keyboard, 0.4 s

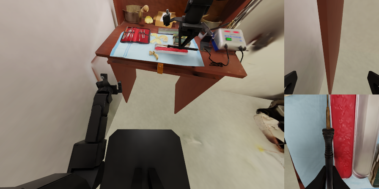R 183 206 381, 0 100 0, 22 0 98, 9. L -194 425 342, 3 34 94, 100 1 -3, 99. Base. Camera 254, 1 87 50, 100 -1 0

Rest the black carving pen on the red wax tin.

R> a6 f7 w17 x7 L> x1
